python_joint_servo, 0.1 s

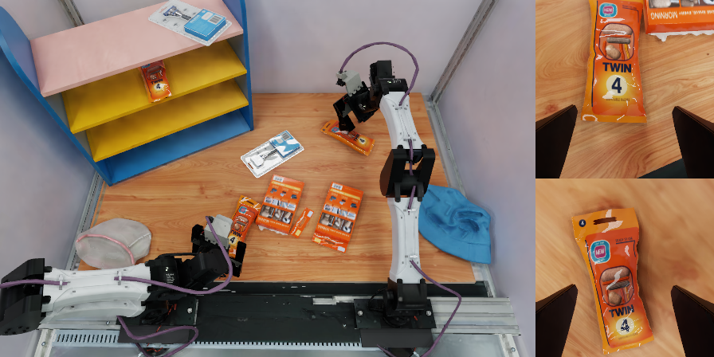R joints 1 151 150 -59 -24 -37, 589 -243 81, 43 42 -79, 70 -72 0, 89. L joints -74 46 14 -11 -42 -33, 156 129 72, 79 -34 -51, -37 -93 3, 90. Camera -159 0 965, 51 2 -86, 1 -100 -2
right.servo_j([0.012, 2.639, 2.615, -1.031, -0.424, -0.638])
right.gripper.move(0.089)
left.servo_j([-1.287, 0.798, 0.252, -0.188, -0.733, -0.578])
left.gripper.move(0.090)

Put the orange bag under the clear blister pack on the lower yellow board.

right.servo_j([0.015, 2.646, 2.643, -1.056, -0.459, -0.664])
right.gripper.move(0.090)
left.servo_j([-1.296, 0.797, 0.211, -0.163, -0.760, -0.573])
